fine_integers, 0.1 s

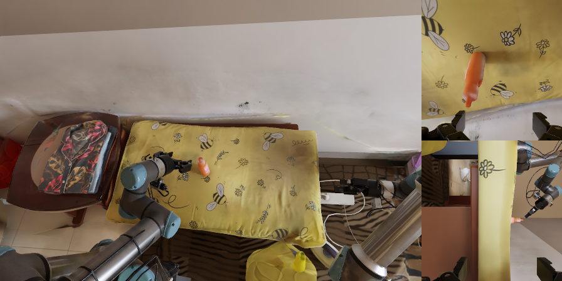R 462 -341 454, 5 100 0, 0 0 100, 88. L 470 319 682, 58 -25 -77, 38 93 -2, 87. Camera 19 20 1687, 46 16 -87, 9 -99 -13
46152,-34113,45403,538,21939,21924,8760,47041,31938,68223,4685,24204,-1894,8688

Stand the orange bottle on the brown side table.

46174,-34119,45416,551,21933,21931,8757,44666,29827,63477,5931,23288,-2404,8760
